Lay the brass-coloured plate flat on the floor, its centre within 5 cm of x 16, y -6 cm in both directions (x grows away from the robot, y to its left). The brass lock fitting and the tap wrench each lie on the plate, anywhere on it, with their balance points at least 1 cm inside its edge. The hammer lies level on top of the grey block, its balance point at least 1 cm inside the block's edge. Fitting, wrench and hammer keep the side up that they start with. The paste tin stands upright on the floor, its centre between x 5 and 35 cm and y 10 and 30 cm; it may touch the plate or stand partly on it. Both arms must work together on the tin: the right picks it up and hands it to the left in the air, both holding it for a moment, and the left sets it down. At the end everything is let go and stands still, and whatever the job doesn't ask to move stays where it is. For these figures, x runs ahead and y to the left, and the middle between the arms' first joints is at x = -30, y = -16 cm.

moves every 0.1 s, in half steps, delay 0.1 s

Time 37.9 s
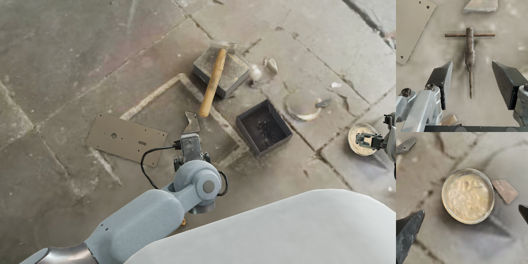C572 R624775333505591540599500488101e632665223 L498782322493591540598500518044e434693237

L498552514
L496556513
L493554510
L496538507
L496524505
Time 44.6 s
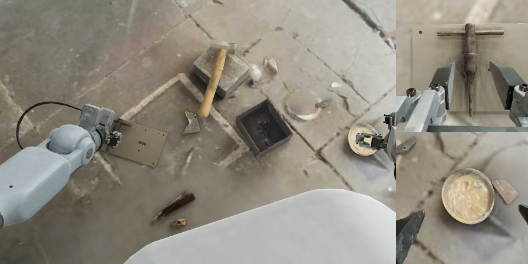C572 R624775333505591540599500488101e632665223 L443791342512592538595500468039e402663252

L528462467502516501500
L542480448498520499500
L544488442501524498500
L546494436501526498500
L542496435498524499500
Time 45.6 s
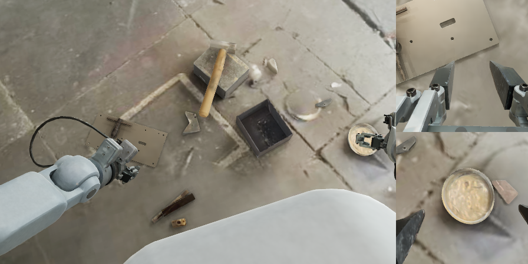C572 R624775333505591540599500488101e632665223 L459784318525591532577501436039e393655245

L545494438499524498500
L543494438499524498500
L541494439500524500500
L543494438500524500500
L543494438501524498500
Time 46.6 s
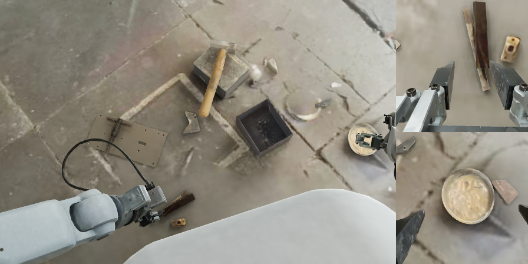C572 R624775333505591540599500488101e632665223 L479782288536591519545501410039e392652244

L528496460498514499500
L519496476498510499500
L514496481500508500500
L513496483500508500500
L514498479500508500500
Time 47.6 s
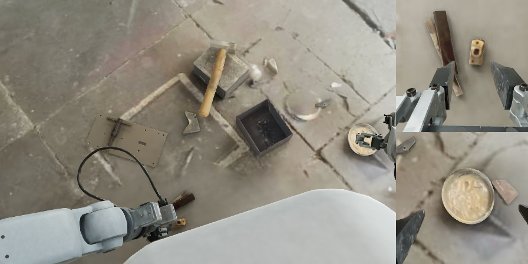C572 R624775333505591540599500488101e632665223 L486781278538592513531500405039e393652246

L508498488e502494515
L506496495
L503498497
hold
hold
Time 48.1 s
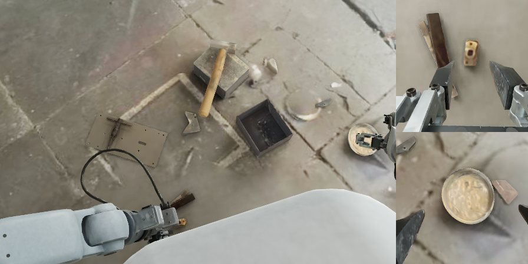C572 R624775333505591540599500488101e633665224 L487781276538592512529500404039e393652248

hold
R499508502 L502506501501502498500
R501518504 L504512501
R500540508e518496539 L506528502500506500500
R500556513e518498551 L511540499500510500500
R504566507 L510546501499510502500
R500568506 L508548500499510502500
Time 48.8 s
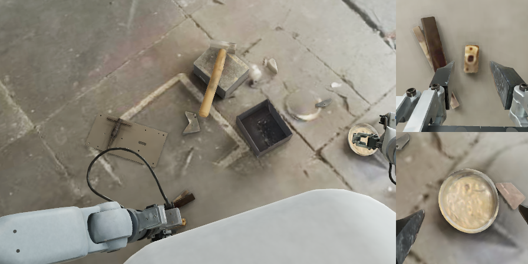C572 R624784335505591541599500488101e634665230 L489787277540591510524501403039e396655251

R500560506 L508544500500508500500
R500552506e496514536 L504540499
R499536504e503504532 L501528498
R501522502 L502518499
R499512502500500500460 L500508500500500500460
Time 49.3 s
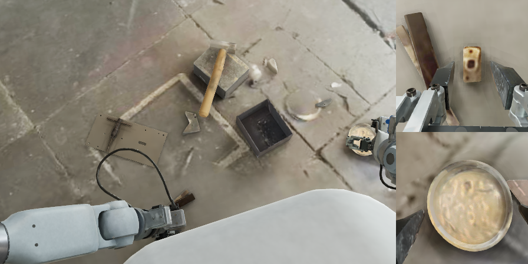C572 R625796337505591540599500488101e633669237 L491795277540591509520500402039e401660254

R499504502500500500460 L502502501500500500460
R496502499499500502460 L499500502500500500472
R497502497499500502460 L499500502500500500481
R497502497499500502460 L499500502500500500481
R497502497500500500460 L499500502500500500481
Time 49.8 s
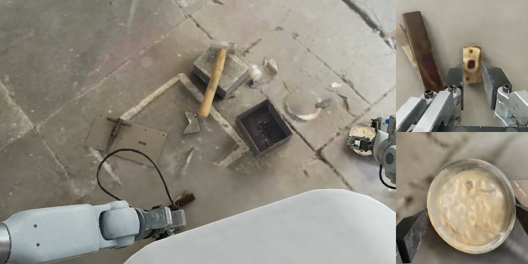C572 R625796337505591541599500488090e633669238 L491796277540591508520500402019e401660255

R497480497 L499478502
R497460497 L499456502
R500422506 L504436501
R502398509e549428496 L506430500
R499422510e544434507 L506454502
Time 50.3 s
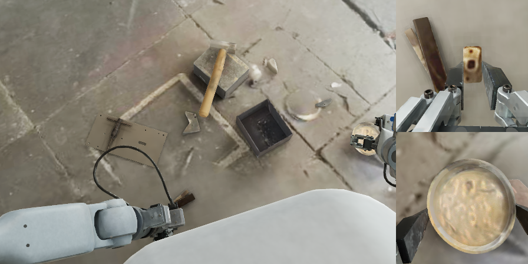C572 R625787336505592539599501487090e636665235 L490788277539592508520500402019e398656254

R498458506 L506480502
R499482498 L502496499
R501482502
R501480504e518470518
R501480504e522466523
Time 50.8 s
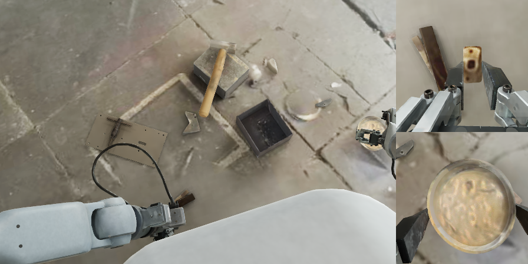C572 R624778336505591540599501487090e642656236 L491784277540591508520500402019e397654253

R503484503
R500494500
R501496502
R501496504
R501496504
R502496507
R501498504
hold
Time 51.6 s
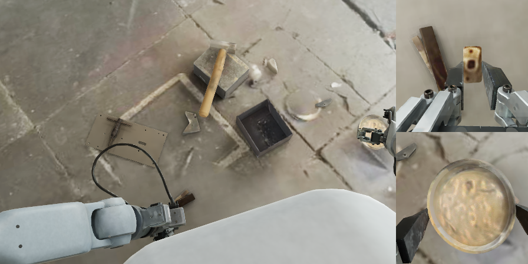C572 R624776336505591540599500488090e644651238 L491784277540591508520500402019e397654253

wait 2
R493498502500498500490 L496500507
R485496502500494500490 L494502515
R466494503500488500490 L486504533500504500490
R449494502498484501490e511482528 L483504545
R433492501498478501490e512480537 L473506563502506501490
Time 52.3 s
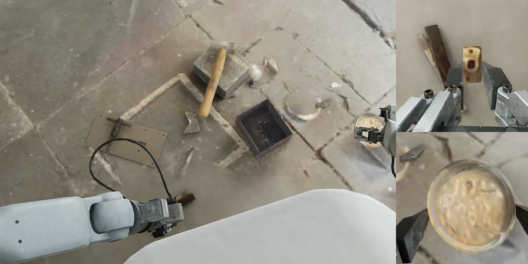C572 R620774337503591541600500493090e645651240 L490784281540591507519499402019e397653255

R428490504500474500490 L470508566502506501490
R422490502499474502490 L466508573501506502490
R422490502499474502490 L469506570501508502490
R424488505500474500490 L470506575502508501490
R422490502500474500490e503492540 L467508572502506501490e512502516
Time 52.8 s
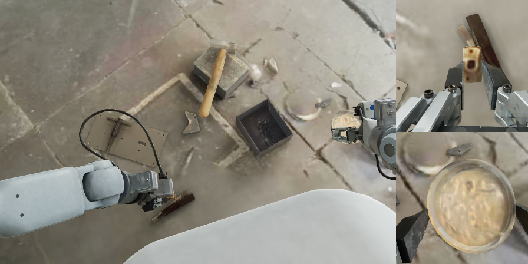C572 R603772339494591540599500515090e646649247 L483785296541591505513499401019e400650262

R422488504499474502490e504492545 L464508573502506501490e514506515
R424488503499474502490 L469508570500506500490
R422490502499474502490 L469508570501506502490
R422490502500476500490 L466506573501506502490
R422488504500476500490e494506542 L467508572502506501490
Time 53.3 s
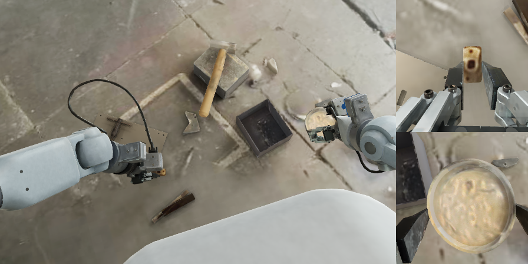C572 R585769340486591538593500536090e646649255 L476786312541591502507499400019e404650267

R420488502499476502490e494502548 L464508575502506501490
R426488505500474500490 L463510570
R424490503498474501490 L465508571501504502490
R422488504499474502490 L472516554
R424486505499474502490e485510546 L477526543501504502490e536532511
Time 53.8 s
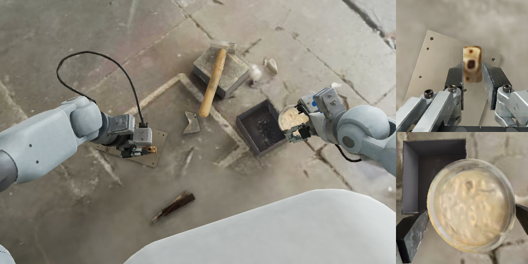C572 R567766341478592533583500556090e643653264 L469788329541591501501500400019e412652274

R420488502499476502490e483508551 L486534521e534538504
R426488505500474500490 L495534511
R424488503500474500490 L498528501
R424488505499476502490 L496520499
R424488505499476502490e476496568 L498510499
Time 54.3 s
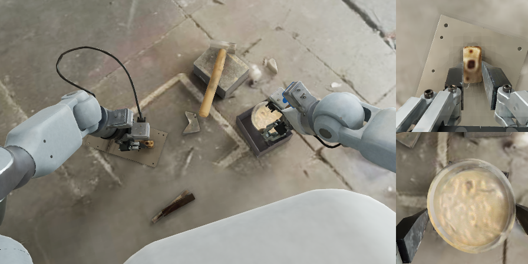C572 R549763342471591528568500573090e638656274 L467794334540592501500501400019e418658275

R426490505500476500490e474484582 L501506498
R429488507501474498490 L503502497498502499524
R429490507500474500490 L503502497498502499524
R426490505500474500490 L501494498500500500521
R429490507501474498490e456480579 L501488498501500498506
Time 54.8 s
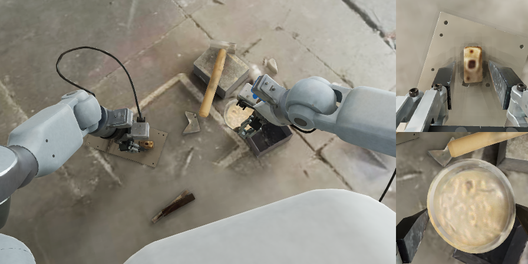C572 R530760344465591520551500586090e631655291 L467795334540592500500500400039e419659276

R427488506500474500490e453478576 L500470500
R429488507500474500490 L501454502
R431490507501476498490 L505436510501500490500
R434490506501476498490e447486560 L507428512499502483500
R457494504500484500490 L499452510499500489500
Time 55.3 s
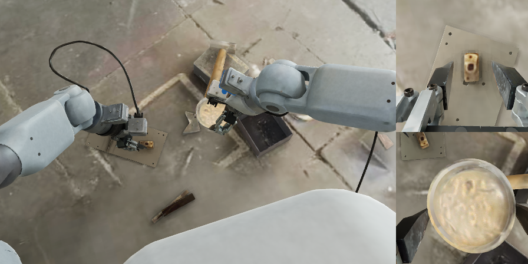C572 R512758345461591512530500595090e620652307 L467785334545589500500500400042e413654274

R463494506500486500490 L501450517501500484540e482496484
R455496504499484498490e456480543 L508438515501502475540e483502480
R451492503500484500490e453474547 L496444522502498478529
R456492508502484501490 L496444522500498477530
R455496504501482498490 L500438521500500473521
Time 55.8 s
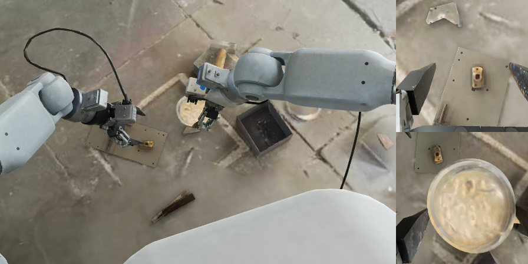C572 R501756346460591506517500599090e609647317 L468770338560580500500500400083e408651271

R451494503500484500490 L495444524500500477515
R459494505500486500490e452472536 L493446523500498479500
R467496505501488498490e454464537 L498444520498498477500
R471494506501488498490 L498448520500500477500
R482498503500492500490 L496472513501500488500
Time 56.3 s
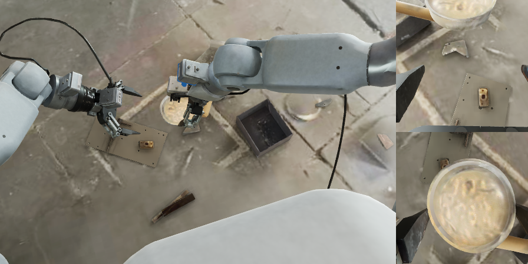C572 R491754346459591501504500600090e599643325 L469754343576564500500500400100e409652271

R491502504 L497480510501500490500
R494502500501498498490e478472519 L502474507500500487500
R490500497500496500490e473466521 L499476510499498489500
R495500503 L498480508500500492500
R499502502 L500484506500502494500
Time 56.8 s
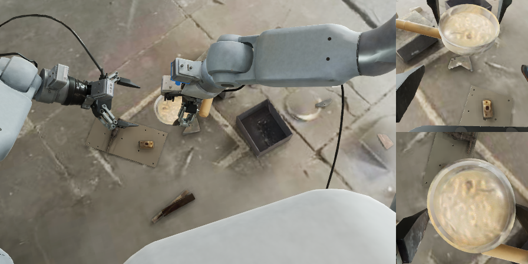C572 R488754347459591500500500600090e594638328 L469747346583556500500500400100e411654272

R496500499499498498490 L501488504500500494500
Re480474513 L499490504500500494500e507512498
Re481470515 L498490501500500494500
R504502501 L500488506502500494500
L501492502
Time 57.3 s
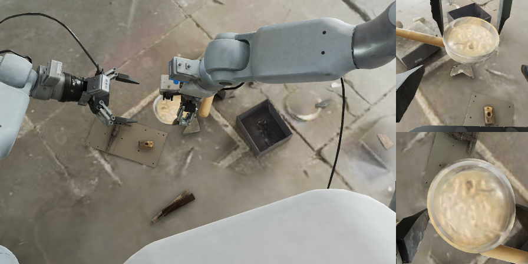C572 R487753347460592499500500600090e591634330 L469743347586551500500500400100e412656272

hold
Re492486506
Re492486506
hold
hold
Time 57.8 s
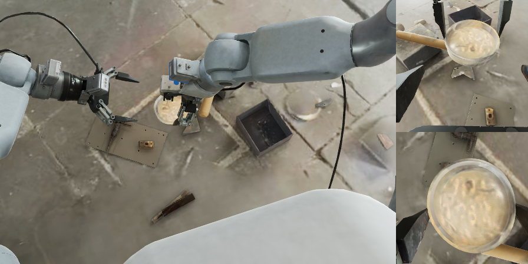C572 R487754347460592499499501600090e590633331 L469743347586551500500501400100e413656273

hold
L509504498
L517508499
L535520495
L546528493
L534520491
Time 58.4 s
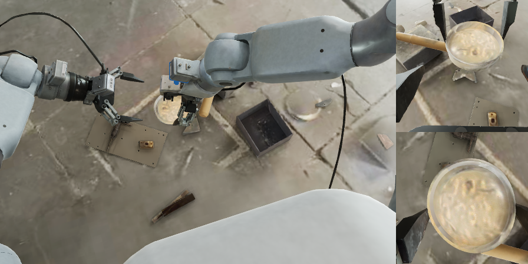C572 R487754347460592499499500600090e590633331 L473744348586550501500501400100e414657273

L528518491
L526520497
L533520493
L526518495
L518516495
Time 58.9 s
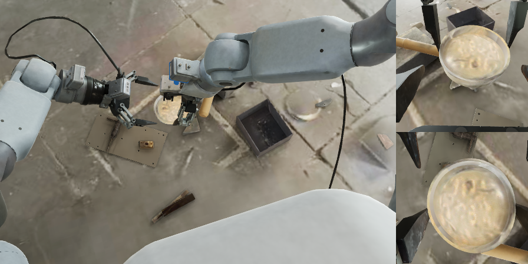C572 R487754347460592499499500600090e590633331 L481748347586550500500501400100e416659274

L514514496
L512512495
L511510497
L511512497
L511512497
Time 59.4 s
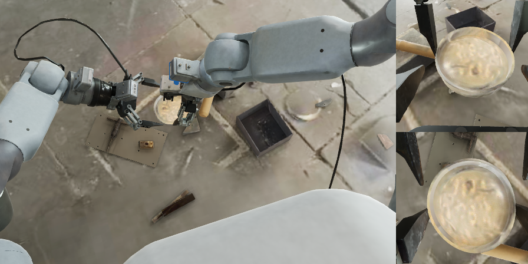C572 R487754347460592499499500600090e590633331 L484750347587550500500501400100e418660274

L507510496
L503506497498500499460
L501504496498500499460
L499504498500498500460
L499502502500498500460
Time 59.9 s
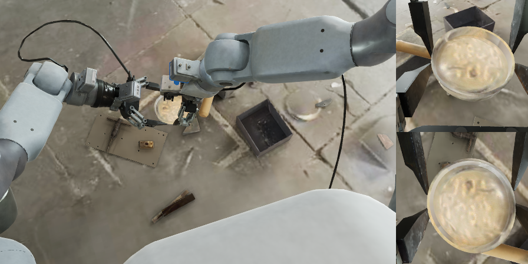C572 R488754347460592500499500600090e590633331 L486752346587550500499500400087e420661275

L499502502500500500460
L499502502500500500460
hold
hold
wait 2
R498498499499500502514
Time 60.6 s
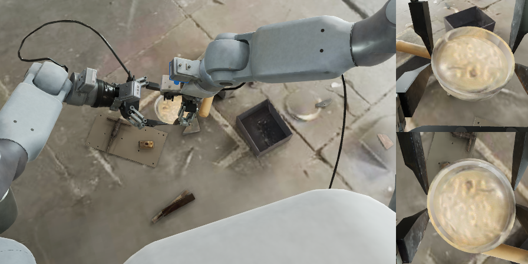C572 R488754347460592500500500600090e590633331 L486752347587550500499500400087e420661275

R498498499499500502513
R498500499500500500511
R507506504e487480509
R511500505e489470509
R517492507
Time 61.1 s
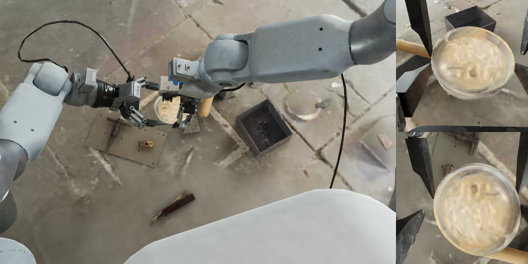C572 R487753346459591499499501600101e590631331 L486752347587550500500500400087e420661274

R522478502 L492500500
R533470501 L484500499
R545466503 L467500499500496500490
R552466501e538450492 L455502497
R560472501e538450490 L441510489500490500490
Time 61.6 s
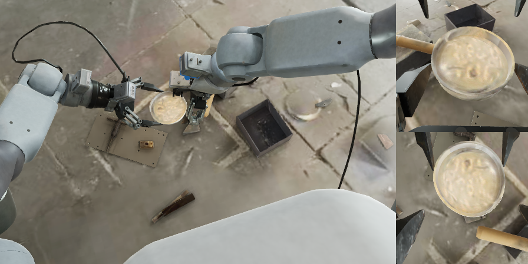C572 R494747347460592499499500600101e596624331 L481752346586550500500500400087e418661273

R564476502 L437516488500484500490
R560484501 L437524473498480499490
R551486498 L446524472501476498490
R536490498 L448526464501476498490e448514422
R525494499 L449528462498476499490e456516423
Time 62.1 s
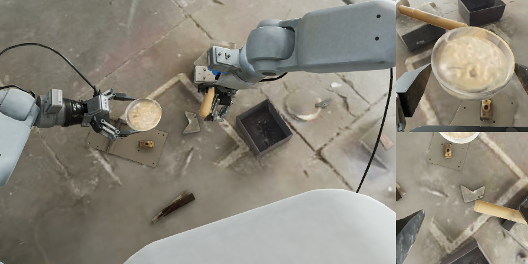C572 R508742347460592500499500600101e605617327 L464757342585551515517501402087e408661262

R511498499e498482501 L450522471499474496490
R504500501e490482505 L451524469501476498490
L445526467500474500490
L445526465501476498490
L447526468501476498490e485514437
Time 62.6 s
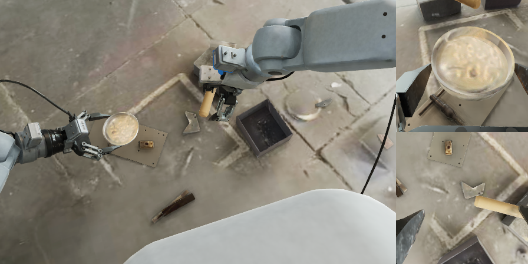C572 R510741346460592499499500600101e606614327 L449764334579551535540501408087e399663245

L447528468500474500490e489514436
L444526469499472498490
Re490484505 L445528467499474498490
Re488484505 L442528469500476500490
L439528468500476500490
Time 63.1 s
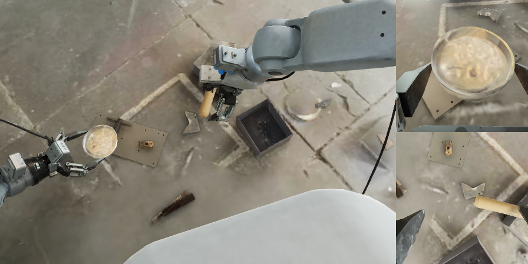C572 R509741347460592499500500600101e605613327 L435771327569550552560500420087e396665232

L441528468500474500490e502514451
L441530468500474500490e506518450
L439528468501472498490
L436528469500472500490
L435530465498474501490
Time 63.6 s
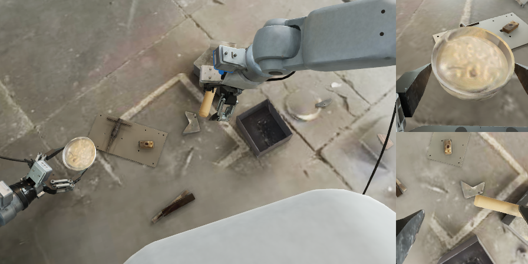C572 R510741347460592499500500600101e605612327 L419778319556550566577500436087e397668221

Re491486504 L439528468500474500490
Re490486505 L440530470500476500490e520524468
L446530470500478500490e523526471
L463518483500484500490
L472520488500488500490
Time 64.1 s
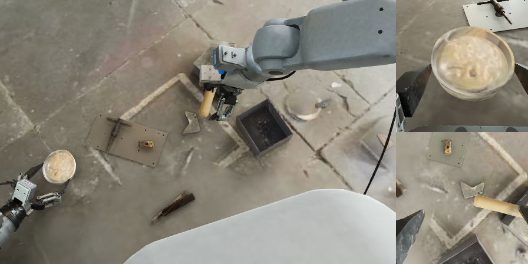C572 R510741347460592500499500600101e603611328 L405785312541550576588500452087e400672214

L479522494501490498490
L482524489500492500490
L486514492
L490512497e520520497
L496514501e525524501
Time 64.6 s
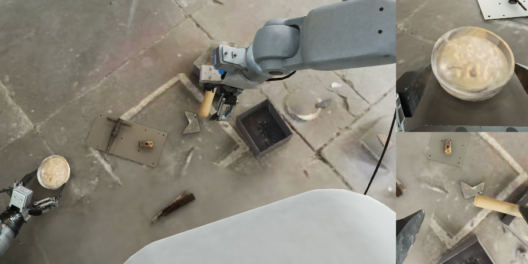C572 R510741347460592499500500600101e603610328 L401790310536551578591500458087e403675215

L493516502501494498490
Re493490502 L490514499
Re493490502 L496510499
L497510503
L496510505
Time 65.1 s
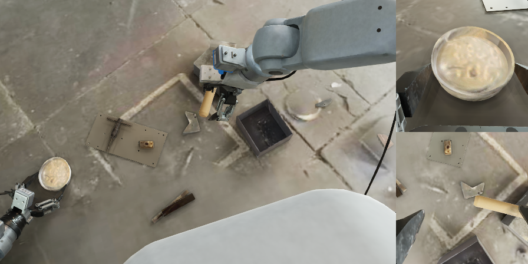C572 R510741347460592499499500600101e602609328 L401794309536550579591500459087e407680216

L498510501500498500514
L499508498498498501514
L499508496498500501513
L502502499500502500505e506506500
L502500501
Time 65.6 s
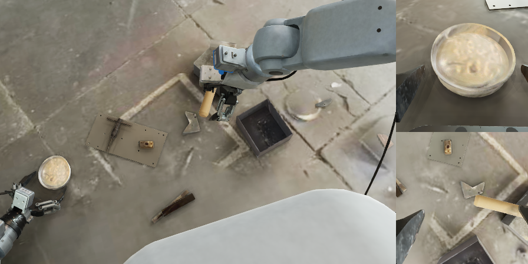C572 R510741347460592499500500600101e602609328 L400795310535550579591500459100e409681218

hold
hold
hold
hold
hold
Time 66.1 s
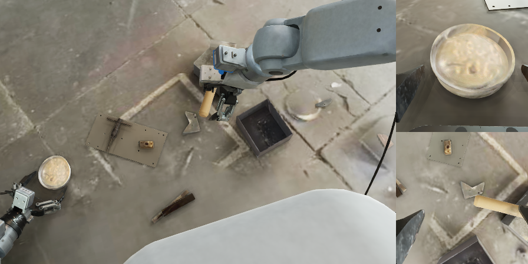C572 R510741347460592499500500600101e602609328 L400795310535550579591500459100e409681218

hold
hold
L497494495
L496488491
L489470480
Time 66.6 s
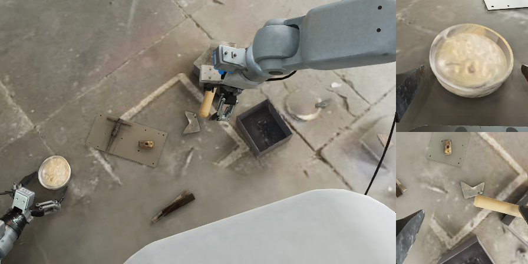C572 R510741347460592499500500600101e602609328 L400794309535550579591500459100e408680216

L489456474
L489438468
L494426469e460442422
L496418470e466438423
L493414473
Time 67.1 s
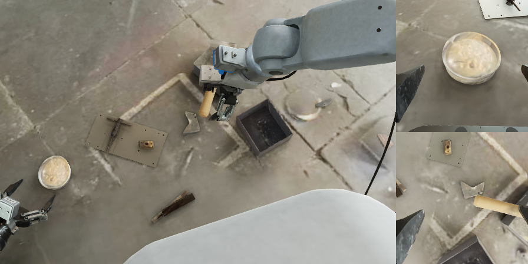C572 R510741347460592499500500600101e602609328 L396781301535551579591500459100e399669202

L495434480
L502458486
L507480496
L502492501
hold
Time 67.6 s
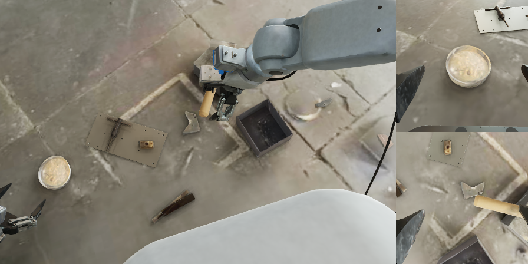C572 R510741347460592499500500600101e602609328 L394770297535551579591500459100e394658193

hold
hold
hold
hold
hold
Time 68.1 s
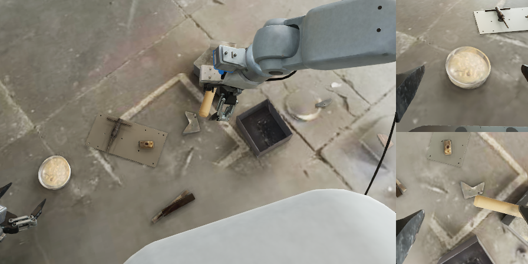C572 R510741347460592499500500600101e602609328 L395770297535550579591500459100e394658193

hold
hold
hold
hold
hold
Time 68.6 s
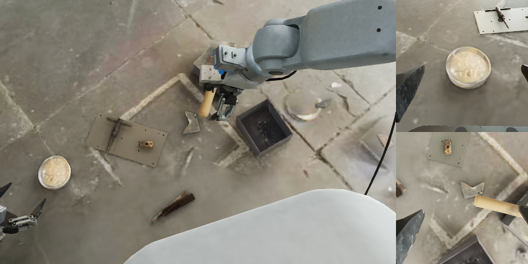C572 R510741347460592499500500600101e602609328 L395770297535550579591500459100e394658193

hold
hold
hold
hold
hold
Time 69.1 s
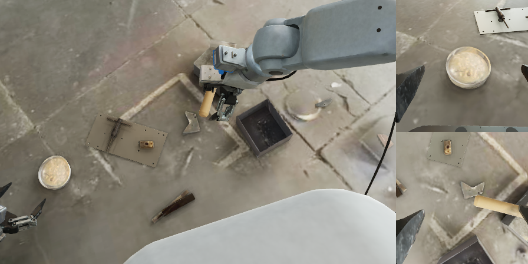C572 R510741347460592499500500600101e602609328 L395770297535550579591500459100e394658193

done
